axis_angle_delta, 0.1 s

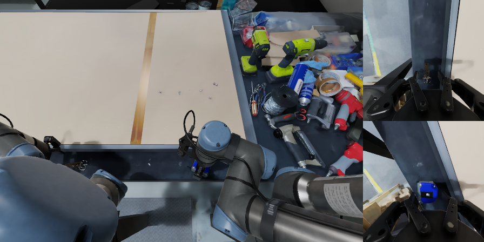R 245 -98 9, -1 0 -100, 90 -43 -1, 77. L 256 474 30, 0 0 -100, 100 0 0, 60. Camera 88 -11 692, 46 -1 -89, 0 -100 1

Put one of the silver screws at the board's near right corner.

right position: 0.0 0.0 1.6; rotation: 0.73 -0.46 -0.51 0.1; gripper: 3.7
left position: 0.0 0.0 0.0; rotation: -0.87 -0.44 0.24 0.1; gripper: 6.0
